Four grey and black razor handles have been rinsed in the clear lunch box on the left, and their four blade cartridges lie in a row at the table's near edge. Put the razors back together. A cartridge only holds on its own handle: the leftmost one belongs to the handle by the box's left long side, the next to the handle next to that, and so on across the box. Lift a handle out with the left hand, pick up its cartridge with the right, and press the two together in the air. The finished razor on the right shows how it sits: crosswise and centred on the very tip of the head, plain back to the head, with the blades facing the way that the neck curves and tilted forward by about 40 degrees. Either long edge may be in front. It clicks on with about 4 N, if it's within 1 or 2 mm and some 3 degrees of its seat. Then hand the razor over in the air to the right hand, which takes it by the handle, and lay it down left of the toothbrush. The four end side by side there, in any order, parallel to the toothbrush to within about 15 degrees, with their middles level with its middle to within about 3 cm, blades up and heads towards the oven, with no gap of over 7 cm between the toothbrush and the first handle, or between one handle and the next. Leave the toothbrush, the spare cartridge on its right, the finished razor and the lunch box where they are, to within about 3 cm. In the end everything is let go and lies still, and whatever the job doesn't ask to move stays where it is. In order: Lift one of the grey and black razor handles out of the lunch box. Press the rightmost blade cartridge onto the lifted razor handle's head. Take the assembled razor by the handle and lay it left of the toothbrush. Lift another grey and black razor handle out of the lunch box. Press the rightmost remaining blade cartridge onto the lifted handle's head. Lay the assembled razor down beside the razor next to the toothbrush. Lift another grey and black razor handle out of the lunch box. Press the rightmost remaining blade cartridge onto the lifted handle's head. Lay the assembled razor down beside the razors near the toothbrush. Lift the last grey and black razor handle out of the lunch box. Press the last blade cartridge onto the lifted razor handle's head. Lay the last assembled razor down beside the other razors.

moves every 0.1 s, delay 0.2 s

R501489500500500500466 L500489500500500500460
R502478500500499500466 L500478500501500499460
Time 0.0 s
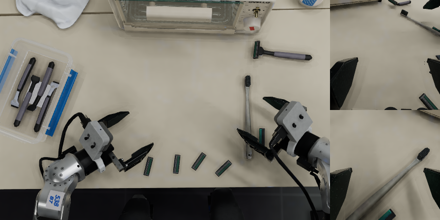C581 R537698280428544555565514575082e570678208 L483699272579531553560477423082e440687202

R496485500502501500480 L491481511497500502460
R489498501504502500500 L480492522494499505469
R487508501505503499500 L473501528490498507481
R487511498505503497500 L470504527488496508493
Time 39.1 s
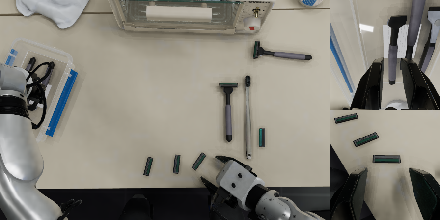C581 R516705254433557547558501581047e580661207 L428704291505599514406500534020e443643250

hold
R496504504 L499503500
R492506506 L499506500
R491508508 L499507500
R496508505 L500504502
R497507505 L501504502
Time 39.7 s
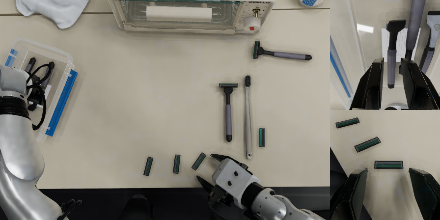C581 R513706255432556547558502582047e579664208 L428706291504599513406500534020e443644250

R497506505 L501505502
R496506506 L501506501
R500506504 L501507502
R503506502 L501507502
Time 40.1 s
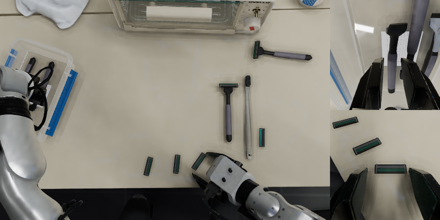C581 R511708256432557546558503581047e578667209 L428708291505599513406500534020e443646250

R503504501 L501505503
R502503501 L501501502
R502503501
R502503501
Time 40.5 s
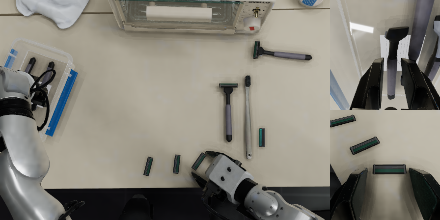C581 R511709256432557547558502581047e577668209 L427710291504599513406499534020e444648251

R502503501
R502503501
R502503501
R502503500
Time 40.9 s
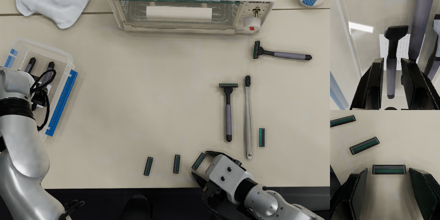C581 R511709257432556547558502581047e577668209 L427710291504599514406499534020e444648251

R502503500
R502502500
R501503499501500499500 L501500500500500499481
R501503499 L501500500500500499481
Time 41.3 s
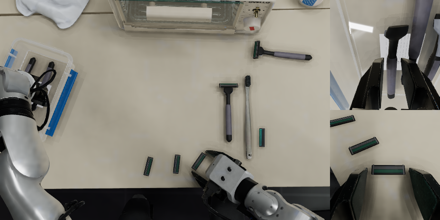C581 R511709257432556547558502581047e577668209 L428710291504599514406499534020e444648251

R501503499501501499460 L500500500500500500490
R501503499500501499460 L499501500500500500491
R501503499499501499463 L499501500500500500491
R501502499499500499463
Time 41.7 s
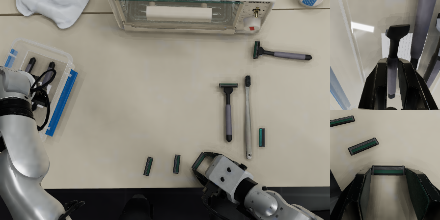C581 R511709257432555548558500582038e577668209 L428710291505599514406500534011e444648251

R502503498499500499463
R502503498
R502503498
R502502499
R501502499
R502502498
R502503498
R502502498
R501502499
R502496497499499501490 L501489499501500500491
R502490495499498502490 L501477499502499500491
R497483508503497504490 L506466500504496500491
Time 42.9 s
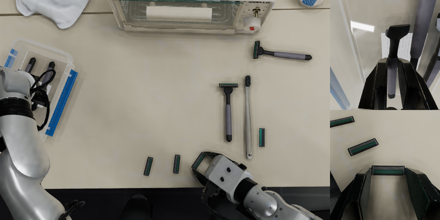C581 R511709257432555549558500581038e577668209 L428709291505599514406500534011e443647250

R489476523508496507490 L508462500505493500491
R485473531511496508490 L509466499504493499491
R483473533512496507490 L515475500503492497491
R481474534514495506490 L518481502504491495491
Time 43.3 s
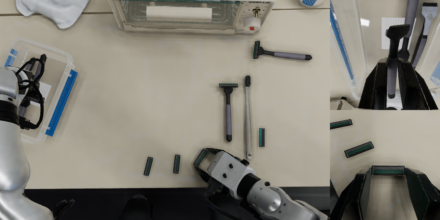C581 R512706260430554548555498583038e578668211 L428698292503598520404497529011e440637247

R479474535515495504490 L522482504504490493491
R478475533517496501490 L532486505504489489491
R476474531519498499490 L540491505503487485491
R483480521515499499490 L534494503503491487491
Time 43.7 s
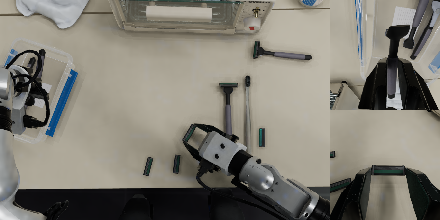C581 R505699272426543551551488585038e574672219 L433692292504597524401500517011e439633245

R484480517515499498490 L534496502501491486491
R480478517516499498490 L537497501500489485491
R475476516518498498490 L541499500499486481491
R477480513517499498490 L542499501498485480491
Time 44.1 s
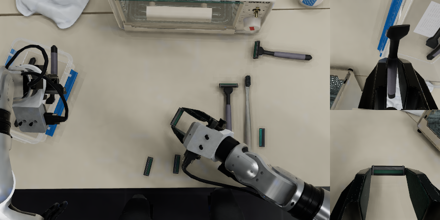C581 R499694278426538556549472583038e570675226 L442692293512595527401512502011e438633244

R479482510516499497490 L538499502498484481491
R479482509515499498490 L536498503497484481491
R480483506514499498490 L534497503496484482491
R480484505514500498490 L531496503495483483491
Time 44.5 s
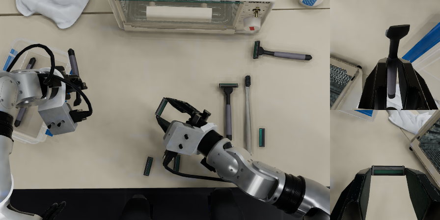C581 R492691282428532561546456577038e564677231 L453694293524593527406530483011e437635243

R481484503513500499490 L530495503494483484491
R482483503513499499490 L527494503493483484491
R487485502510499501490 L519493503496489489491
R488485501509499501490 L518492503497490490491
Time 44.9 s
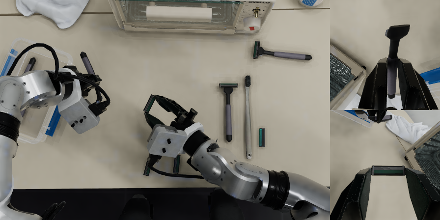C581 R486689283430528565544445571038e559678235 L462695293534590527418542461011e436637243

R488484500509499501490 L518491504497490490491
R487484500509498501490 L517490505496490489491
R489484500508498502490 L514491504498493492491
R489484500507498503490 L513491504498493492491
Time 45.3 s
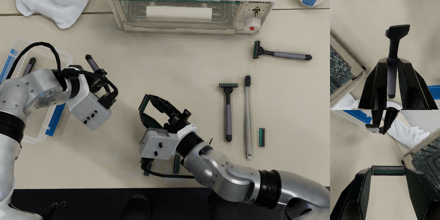C581 R484689283431526568542439567038e557679236 L466695294538589526429546448011e436637243

R489483500508498503490 L514490504497492492491
R488483500508498502490 L515489504497491491491
R488483499508498502490 L515490504497493491491e498503499
R491484500506499503490 L513490503499496493491e498503499
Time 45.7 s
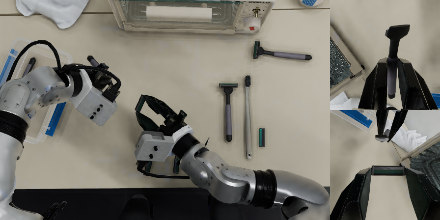C581 R482688283431524568541435564038e556679237 L468694294540588526436547439011e436637244

R493485500505499503490 L510488505501498495491
R494485500504498504490 L509487505503500496491
R493485500504498504490 L509488504503501496491
R492484500504497505490 L509488504503501496491
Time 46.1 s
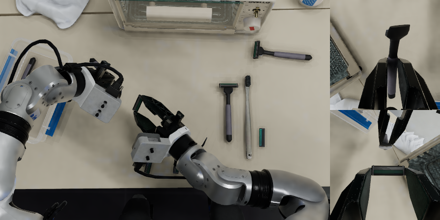C581 R481688283432523570540432562038e554679238 L469695294542587525443547432011e436639244

R493485500504497504490 L508489503503501496491
R494487500503498504490 L507491503502501497491
R497492500 L505494502
R499495500 L503497501
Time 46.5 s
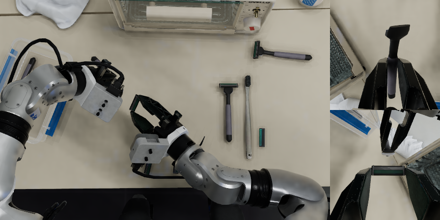C581 R480685282430520569541432561038e554679238 L470693295544586526444549433011e436638244

R499497500
R499498500
hold
hold
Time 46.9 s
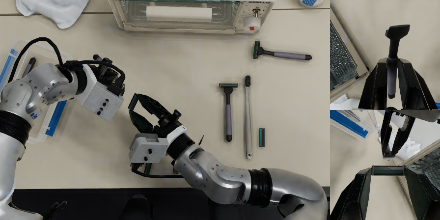C581 R479684282430518569542432560038e554679239 L471692295545585526444550434011e436638244

hold
R495497501502499500490
R491495502
R490496502503499499490
R493500502
R495501502501500498490
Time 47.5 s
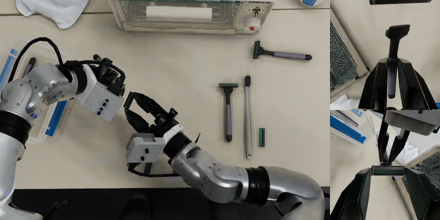C581 R477681283429515568542431559038e552679240 L471692295545585526444550434011e436638244

R494500502501500499490
R496502502
R499504502
R501505503
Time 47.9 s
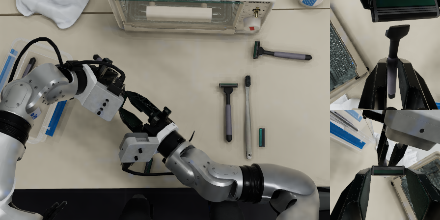C581 R474680283428514568541430558038e550679241 L471692295545585526444550434011e436638244

R500505503
R500505503
R500504502
R500502500
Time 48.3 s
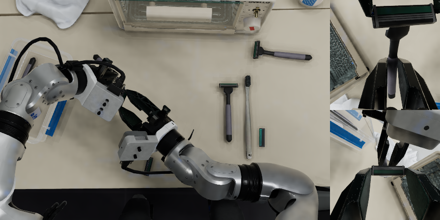C581 R474681284429514568541429558038e550679241 L471692295545585526444550434011e436638244

R500502500
R500502500
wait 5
R500502501500499499490
R500503501500498499490
R500502501
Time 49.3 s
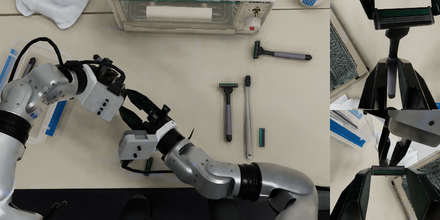C581 R474682284429515568541429558038e550679241 L471692295545585526444550434011e436638244

R500502502
R500502502
R501502503
R501503503
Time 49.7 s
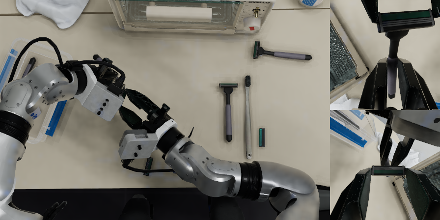C581 R474682285427515567539429559038e550678241 L471692295545585526444550434011e436638244

R502504504
R502505505
R503505506
R504505505
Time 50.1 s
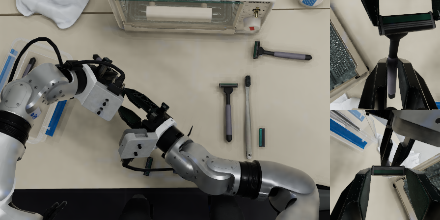C581 R473682285426514566539429559038e550678241 L471692295545585527444550434011e436638244

R505506505
R505506504499503499490
R505505504499503499490
R505506504499503498490
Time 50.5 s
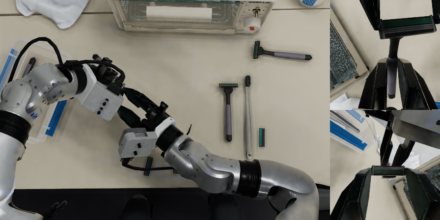C581 R473682285425513565539429559038e550678242 L471692295545585527444550434011e436638244

R505506504498503498490
R505505504499502498490
R505505503
R504504503
R504504503
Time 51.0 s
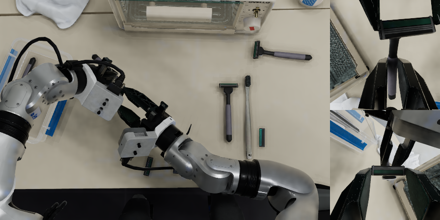C581 R473682285426513566539429559038e550678242 L471692296545585527444550434011e436638244

R503504502
R503503502
R502500499500499501490
R501496496501498502490
R502495494
R502494492
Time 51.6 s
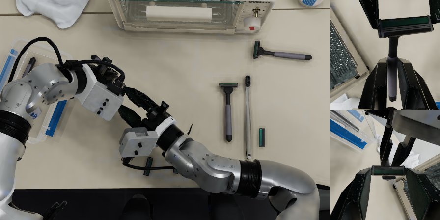C581 R473682285426513565539429559038e550678241 L471692295545585527444550434011e436638244

R501495493
R500495496 L498500502
R499496497501498502490 L498500502
R498496498501498502490 L498500502
